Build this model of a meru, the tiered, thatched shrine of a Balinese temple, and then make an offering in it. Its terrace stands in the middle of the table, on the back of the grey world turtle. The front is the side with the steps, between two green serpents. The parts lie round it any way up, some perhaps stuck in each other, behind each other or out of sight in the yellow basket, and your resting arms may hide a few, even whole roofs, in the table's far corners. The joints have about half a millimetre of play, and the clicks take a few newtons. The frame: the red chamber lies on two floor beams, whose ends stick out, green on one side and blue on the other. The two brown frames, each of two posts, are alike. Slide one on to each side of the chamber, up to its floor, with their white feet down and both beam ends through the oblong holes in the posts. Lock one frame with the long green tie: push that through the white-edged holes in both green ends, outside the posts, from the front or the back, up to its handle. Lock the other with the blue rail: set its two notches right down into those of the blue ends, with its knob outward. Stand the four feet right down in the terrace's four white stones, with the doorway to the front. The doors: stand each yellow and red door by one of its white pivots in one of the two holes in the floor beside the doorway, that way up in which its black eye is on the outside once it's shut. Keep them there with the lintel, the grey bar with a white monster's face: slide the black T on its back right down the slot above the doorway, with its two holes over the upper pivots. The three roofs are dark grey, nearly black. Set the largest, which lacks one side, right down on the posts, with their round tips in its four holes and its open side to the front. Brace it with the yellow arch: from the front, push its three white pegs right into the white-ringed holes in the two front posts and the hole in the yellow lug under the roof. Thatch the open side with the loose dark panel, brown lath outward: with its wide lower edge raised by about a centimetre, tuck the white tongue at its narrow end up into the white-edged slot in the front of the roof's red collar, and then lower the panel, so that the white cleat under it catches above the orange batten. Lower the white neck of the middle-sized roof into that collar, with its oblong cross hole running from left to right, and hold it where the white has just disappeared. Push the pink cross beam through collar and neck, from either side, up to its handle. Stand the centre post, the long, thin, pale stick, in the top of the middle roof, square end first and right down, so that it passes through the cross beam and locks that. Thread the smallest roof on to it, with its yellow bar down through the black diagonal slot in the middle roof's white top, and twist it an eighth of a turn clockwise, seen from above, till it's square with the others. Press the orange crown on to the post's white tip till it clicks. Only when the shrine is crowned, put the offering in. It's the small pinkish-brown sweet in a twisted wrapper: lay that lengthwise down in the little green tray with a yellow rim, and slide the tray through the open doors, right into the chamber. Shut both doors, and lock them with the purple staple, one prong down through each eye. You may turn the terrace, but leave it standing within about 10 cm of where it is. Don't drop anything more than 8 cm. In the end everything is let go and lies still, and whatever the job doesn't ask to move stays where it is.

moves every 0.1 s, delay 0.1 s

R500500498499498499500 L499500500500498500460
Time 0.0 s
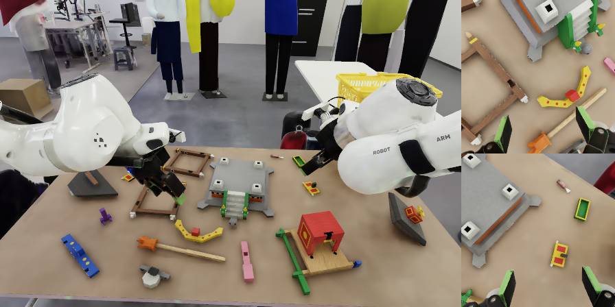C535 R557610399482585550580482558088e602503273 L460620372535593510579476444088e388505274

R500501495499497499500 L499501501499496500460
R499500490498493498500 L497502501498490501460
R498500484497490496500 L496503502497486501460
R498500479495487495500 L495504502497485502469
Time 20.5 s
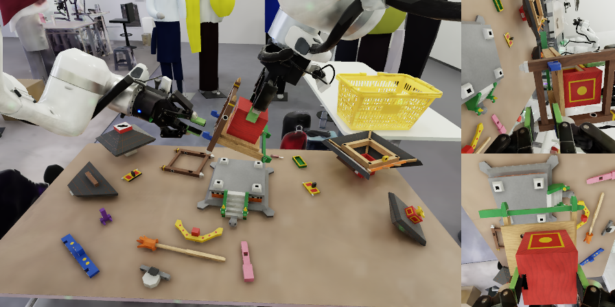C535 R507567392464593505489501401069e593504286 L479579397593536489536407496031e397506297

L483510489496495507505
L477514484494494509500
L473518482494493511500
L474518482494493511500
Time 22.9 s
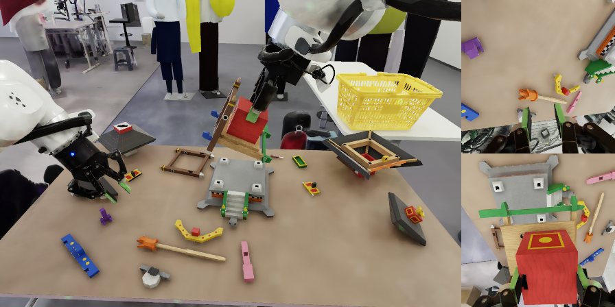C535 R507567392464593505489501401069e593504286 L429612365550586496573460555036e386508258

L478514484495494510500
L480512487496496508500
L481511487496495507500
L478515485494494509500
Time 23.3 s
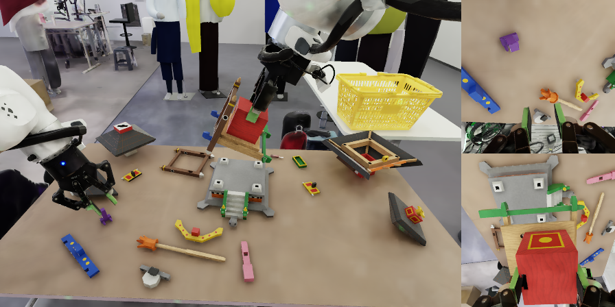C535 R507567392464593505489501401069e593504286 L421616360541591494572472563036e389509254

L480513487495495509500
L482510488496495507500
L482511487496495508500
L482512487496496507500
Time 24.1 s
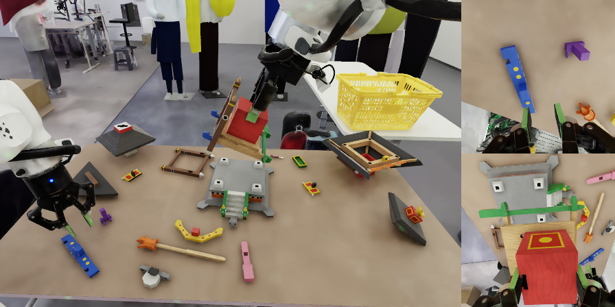C535 R507567392464593505489501401069e593504286 L408625351524596487567494574036e394509252

L493505495499498503500
L495504496499499503500
L495503497499499502500
L494503497499499502500
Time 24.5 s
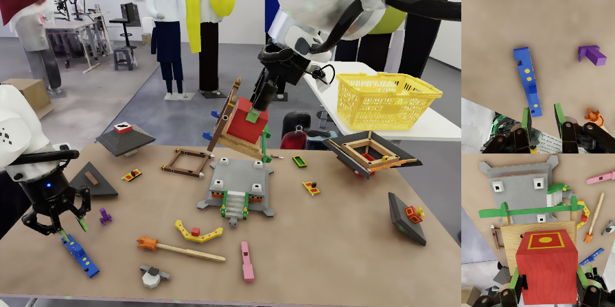C535 R507567392464593505489501401069e593504286 L405627350521597485566497575036e395509252

L494504496498498502500
L496504497
L498502499
hold
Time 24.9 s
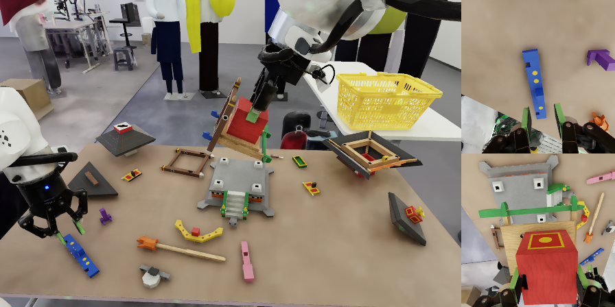C535 R507567392464593505489501401069e593504286 L404628348519597484564500577036e395509253

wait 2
L500505499500500501500
L501509498
L502514497
L503514498501500500500
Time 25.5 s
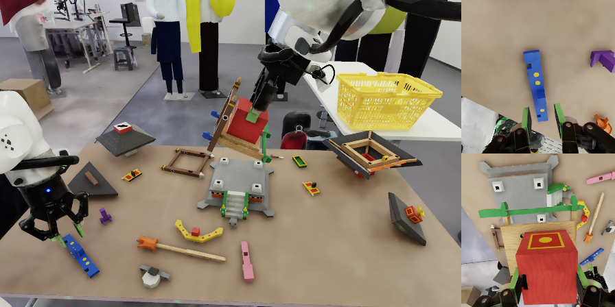C535 R507567392464593505489501401069e593504286 L404631348518597484564501576036e396509254

L504513499
L503509499
L502507499
L503507500
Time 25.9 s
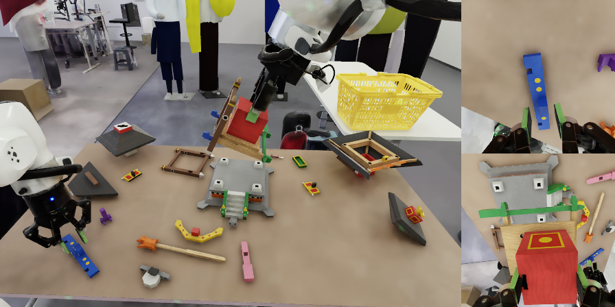C535 R507567392464593505489501401069e593504286 L404635347518597484565500576036e395508256

L503508499
L503507499
L502505500
L503504500
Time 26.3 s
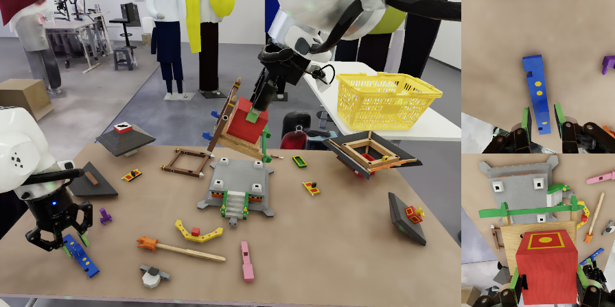C535 R507567392464593505489501401069e593504286 L405637347518597484565500576036e395508257

L502503500
L502502500
L501500500500500500464
L501500500500500500464
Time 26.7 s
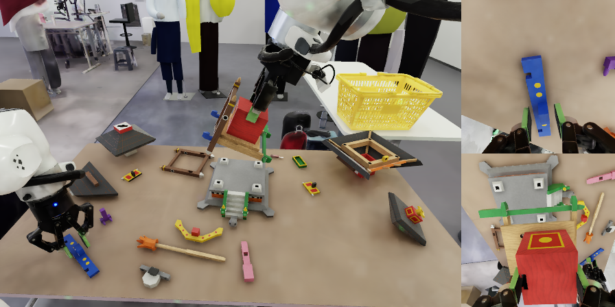C535 R507567392464593505489501401069e593504286 L405638347518597484565500576034e395507258

L501500500500500500466
L501500500500500500476
L501500500500500500486
L501501500500500500487
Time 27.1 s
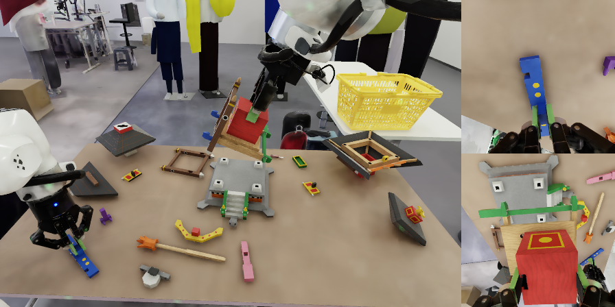C535 R507567392464593505489501401069e593504286 L405638347518597484565500576013e395508257

L501501500500500500487
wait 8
L500498500
L500495500
L500488500
L500482500
L503472501500501499490
L504467502501502498490
L509459506502503496490
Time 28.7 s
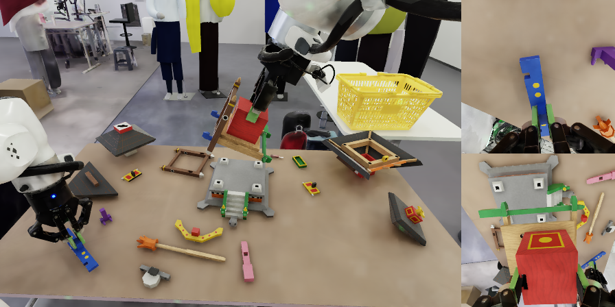C535 R507567392464593505489501401069e593504286 L407629348519597485566499575013e395510251

L513457507502504494490
L517454509502506492490
L518452511502506491490
L520450512503506491490
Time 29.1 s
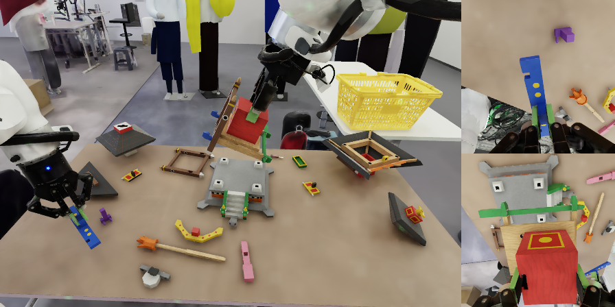C535 R507567392464593505489501401069e593504286 L414611352528595487570489570013e393512246

L521451512503507491490
L521454512503507491490
L520457512503507490490
L520459513503507490490
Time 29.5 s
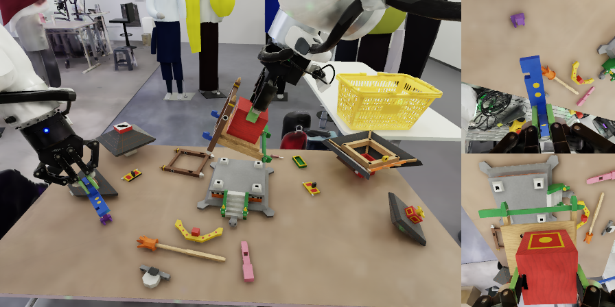C535 R507567392464593505489501401069e593504286 L423592358539591489575475562013e389512247

L522459514503508490490
L522460515504508490490
L522462515504508490490
L524463515504508488490
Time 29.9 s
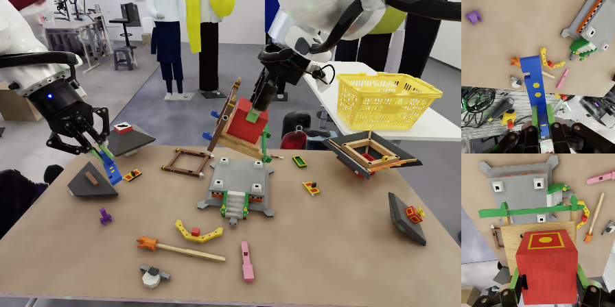C535 R507567392464593505489501401069e593504286 L433576364551585490576460551013e386510253

L528462517504509487490
L529465519504510487490
L529468519505510487490
L527475518505510487490
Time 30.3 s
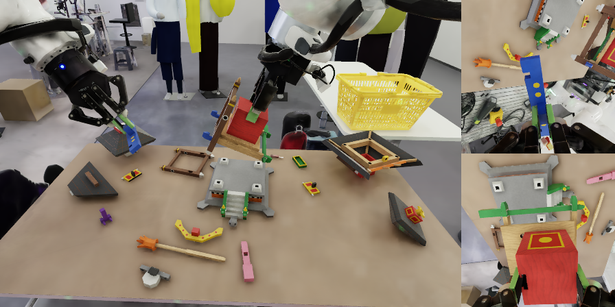C535 R507567392464593505489501401069e593504286 L447562372565575487573443537013e385507262

L525480517504509488490
L513489510502505493490
L514490511503506493490
L520488513505508489490
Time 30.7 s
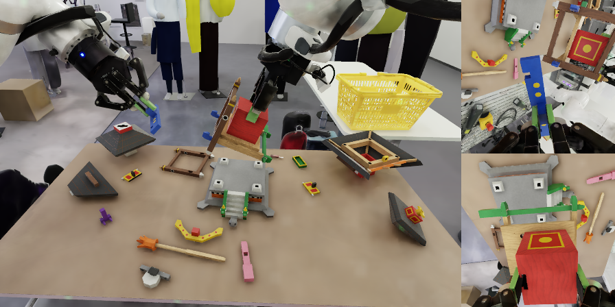C535 R507567392464593505489501401069e593504286 L455557377573567484568432527013e386505272

L518491512503506492490
L518497514503506492490
L520494514505508489490
L516497512503506491490
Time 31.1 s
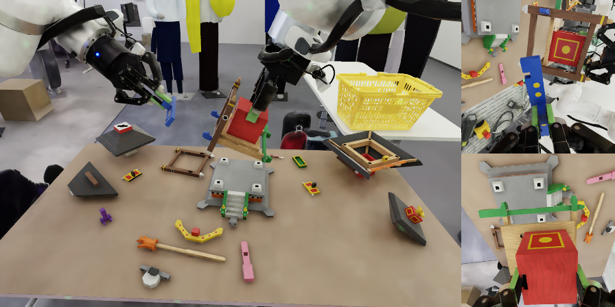C535 R507567392464593505489501401069e593504286 L463555382579559481562423518013e388505278

L516503513503506493490
L518499512505508490490
L525507517504509488490
L524513519503509489490
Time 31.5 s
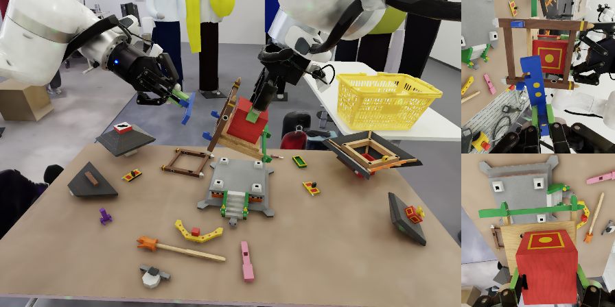C535 R507567392464593505489501401069e593504286 L474559389584547474550414506013e393505290

L516507513503507491490
L509503508503505493490
L507504506503503495490
L507506506502503496490
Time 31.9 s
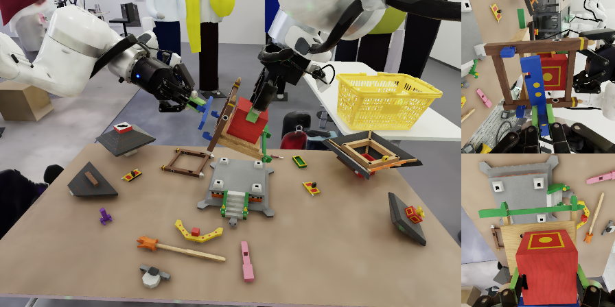C535 R507567392464593505489501401069e593504286 L481563393587540470541409500013e400506300

L505504505502503496490
L503501504501503497490
L500499502
L500499502501501498490
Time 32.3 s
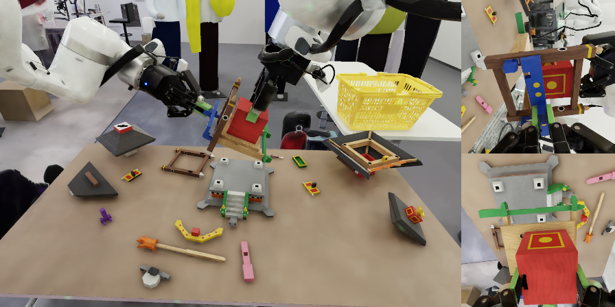C535 R507567392464593505489501401069e593504286 L483566395587537467538408498013e402508305

L500500502502501498490
L501503502501502498490
L502502503501502498490
L501498502
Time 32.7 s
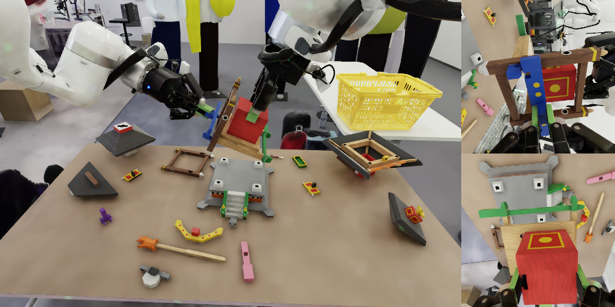C535 R507567392464593505489501401069e593504286 L485568396587535466536407496013e403508306

L498497501
L497495499
L497496499
L497496499
L497496499
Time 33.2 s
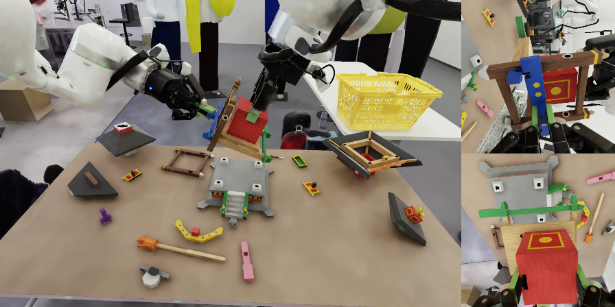C535 R507567392464593505489501401069e593504286 L485568396587535466536407495013e404509307

L498497500
hold
hold
hold
